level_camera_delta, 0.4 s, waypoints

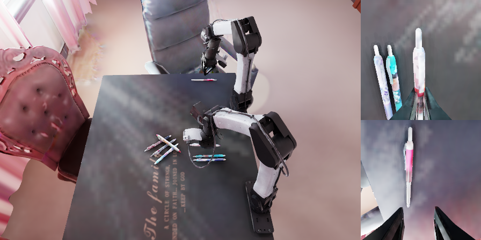R 139 873 941, -21 95 -22, 11 -20 -97, 37. L 107 896 489, -8 100 6, -2 -6 100, 9. Camera 948, 0 82 57, 100 0 0

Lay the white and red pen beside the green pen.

R507506512502504497501 L515510482492501490495
